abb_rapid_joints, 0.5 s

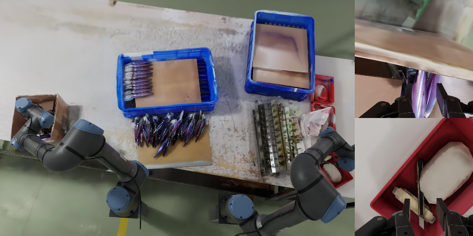R joints -141 -118 -93 -60 90 56, 293 -883 92, 0 1 -100, -95 31 0, 35. L joints -27 -117 -94 -63 97 132, 367 804 93, -14 0 -99, -93 -33 14, 33. Camera -122 2 1629, 38 2 -93, 6 -100 0
T_ROB_R: MoveAbsJ [-141.4,-117.5,-92.7,-59.7,90.3,55.9], vmax, fine, tool0;
T_ROB_R: g_MoveTo 35.4;
T_ROB_L: MoveAbsJ [-27.1,-116.6,-93.8,-63.5,97.4,132.1], vmax, fine, tool0;
T_ROB_L: g_MoveTo 32.6;

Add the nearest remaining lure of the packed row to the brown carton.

T_ROB_R: g_MoveTo 35.1;
T_ROB_L: MoveAbsJ [-27.1,-115.9,-93.0,-64.8,97.4,132.2], vmax, fine, tool0;
T_ROB_L: g_MoveTo 32.1;
